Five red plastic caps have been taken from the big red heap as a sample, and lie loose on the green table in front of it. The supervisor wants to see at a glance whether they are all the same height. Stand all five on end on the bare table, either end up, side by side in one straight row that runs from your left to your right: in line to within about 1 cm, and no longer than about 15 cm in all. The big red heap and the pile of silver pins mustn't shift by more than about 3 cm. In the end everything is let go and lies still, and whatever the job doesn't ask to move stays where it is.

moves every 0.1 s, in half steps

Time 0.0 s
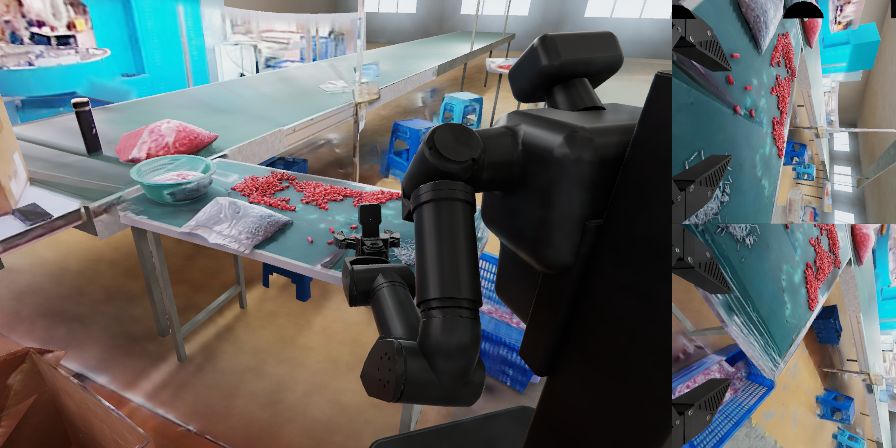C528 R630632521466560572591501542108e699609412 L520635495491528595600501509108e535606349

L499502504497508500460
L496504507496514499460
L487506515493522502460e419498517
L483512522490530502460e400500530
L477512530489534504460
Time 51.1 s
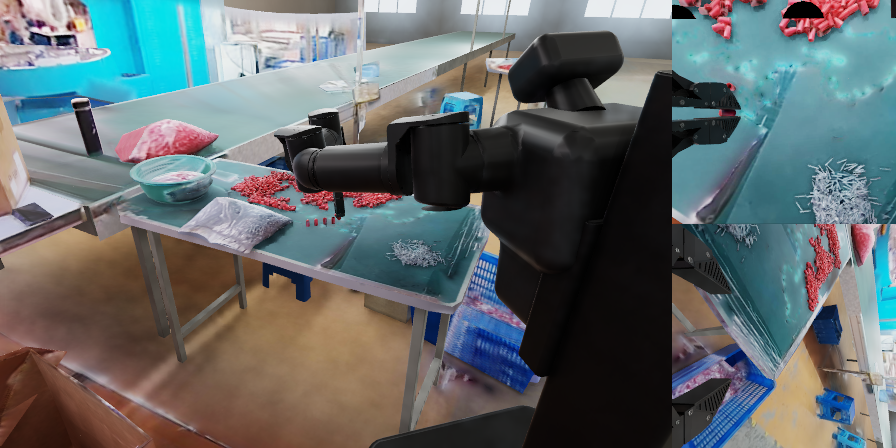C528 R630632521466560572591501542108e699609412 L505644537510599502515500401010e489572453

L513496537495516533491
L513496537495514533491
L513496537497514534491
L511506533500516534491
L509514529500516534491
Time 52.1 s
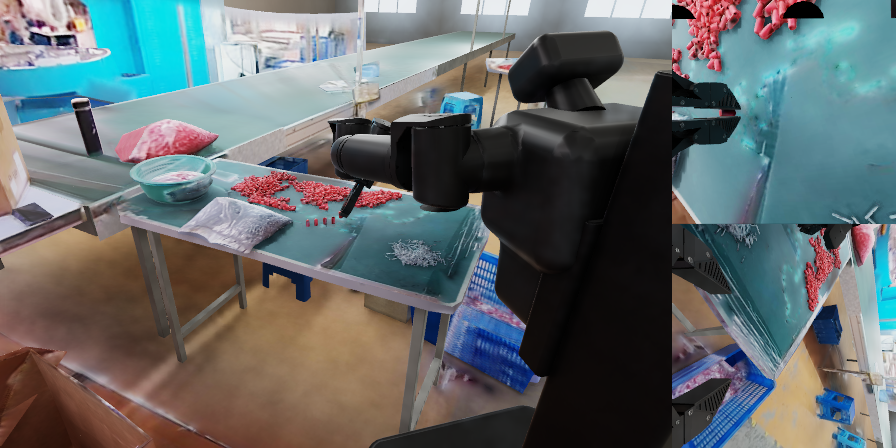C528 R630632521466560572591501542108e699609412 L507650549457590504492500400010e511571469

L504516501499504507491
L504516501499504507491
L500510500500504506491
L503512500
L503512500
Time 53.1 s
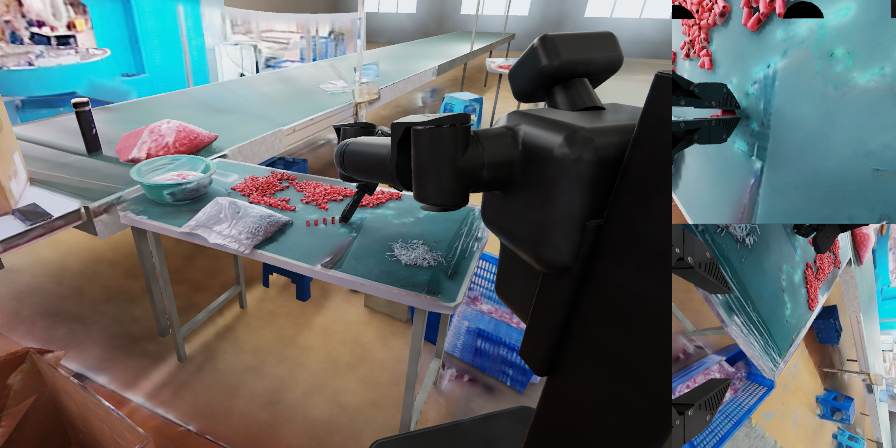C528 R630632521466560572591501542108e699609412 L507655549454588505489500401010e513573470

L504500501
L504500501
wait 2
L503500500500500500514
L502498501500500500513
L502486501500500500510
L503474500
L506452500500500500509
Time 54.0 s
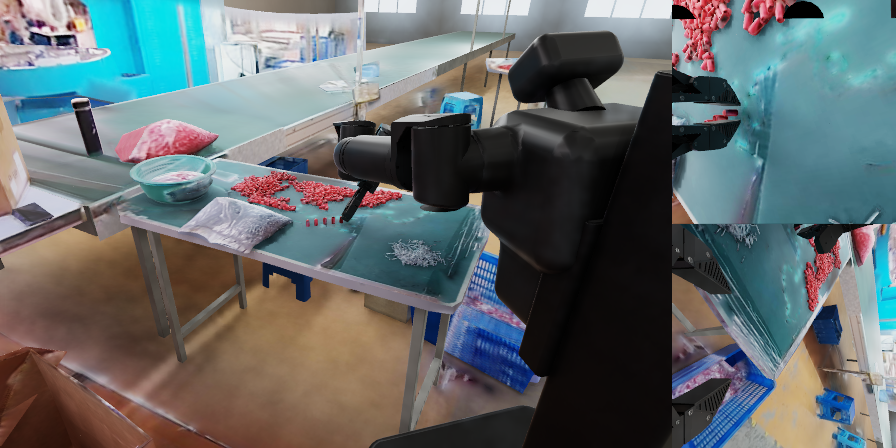C528 R630632521466560572591501542108e699609412 L509652549454588505489499401022e512572470

L506436500500498500509
L517424502503500500522
L526420501503500500518
L528434501500500500512
L524446503e503458508
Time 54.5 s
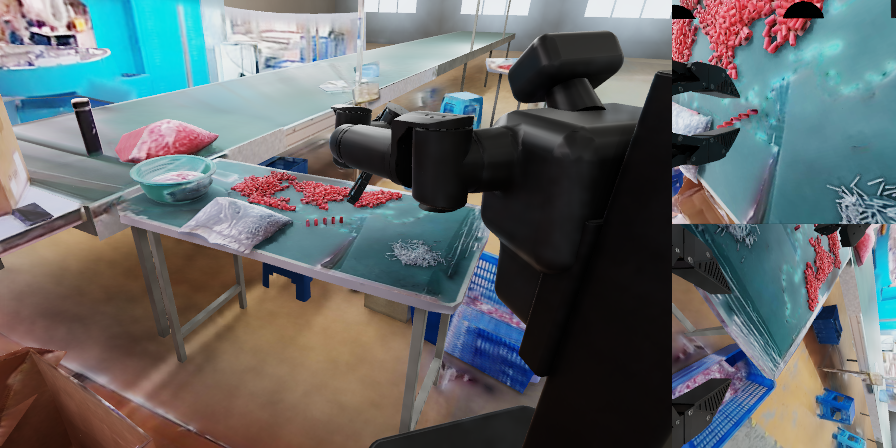C528 R630632521466560572591501542108e699609412 L513636548453588504490499401043e510565470

L514470502e502470504
L502484504
hold
hold
hold
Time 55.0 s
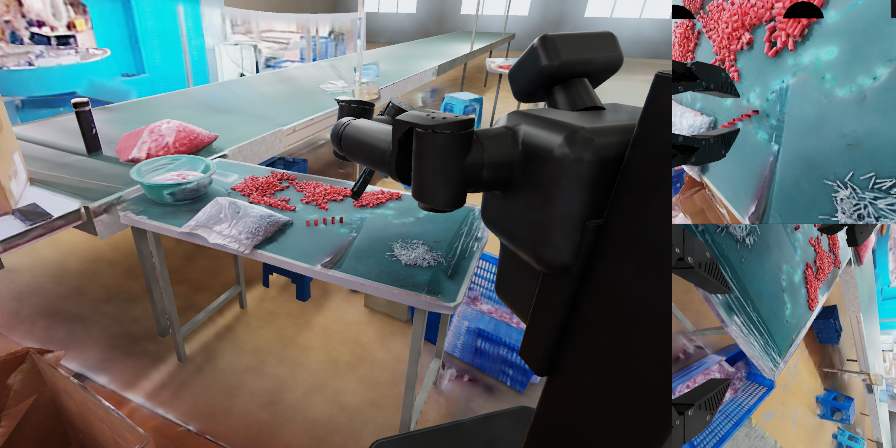C528 R630632521466560572591501542108e699609412 L515633548454588504489499401044e510561471

hold
hold
hold
hold
hold
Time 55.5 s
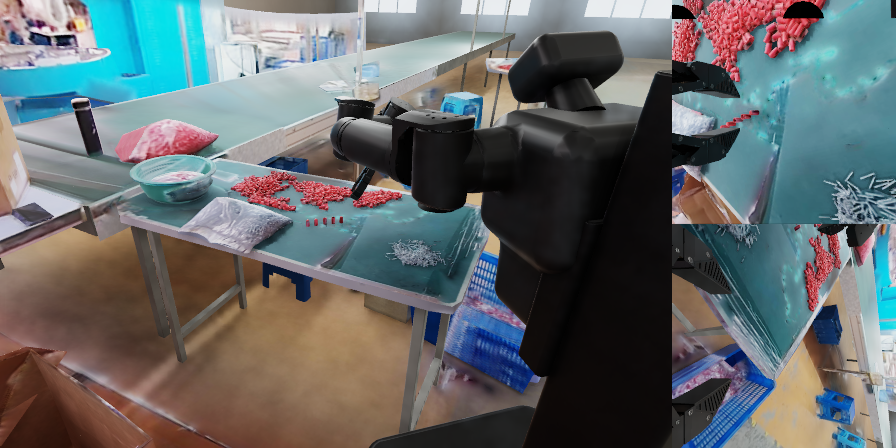C528 R630632521466560572591501542108e699609412 L515633548453588505489500401044e510561471

hold
hold
hold
hold
hold
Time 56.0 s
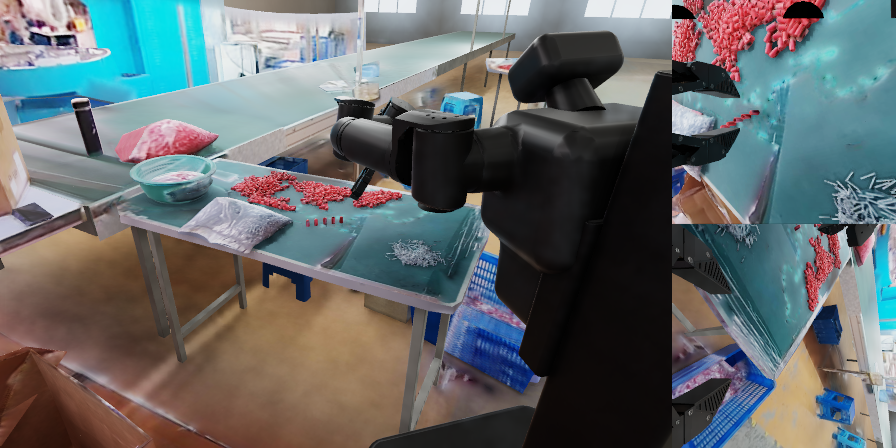C528 R630632521466560572591501542108e699609412 L515633548453588504489499401044e510561471

done
